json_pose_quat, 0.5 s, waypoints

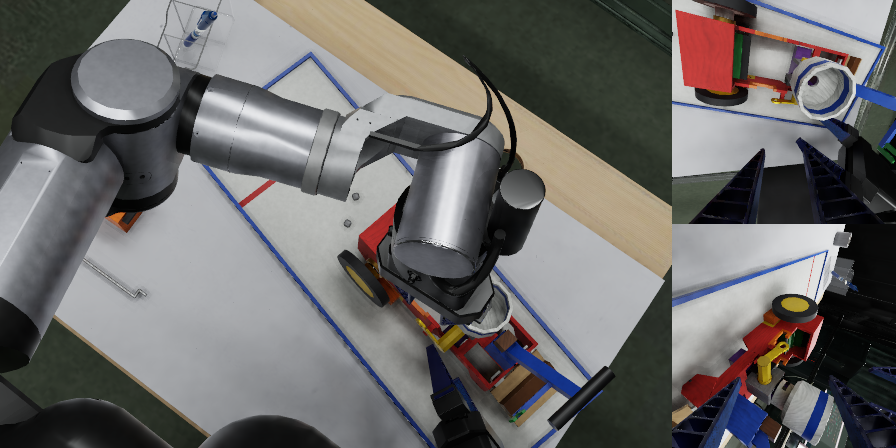R 299 -42 109, 50 73 -46, 2 52 85, 89. L 332 13 195, -8 -13 -99, 3 -99 12, 40. Camera 146 -2 1197, 19 14 -97, 59 -81 0
{"right": {"position": [0.299, -0.042, 0.109], "rotation": [0.220, 0.136, 0.843, 0.471], "gripper": 0.089}, "left": {"position": [0.332, 0.013, 0.195], "rotation": [0.063, 0.997, 0.012, -0.042], "gripper": 0.040}}

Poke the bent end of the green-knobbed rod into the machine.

{"right": {"rotation": [0.219, 0.136, 0.844, 0.471], "gripper": 0.090}, "left": {"position": [0.282, 0.138, 0.140], "rotation": [0.123, 0.944, 0.290, -0.094]}}
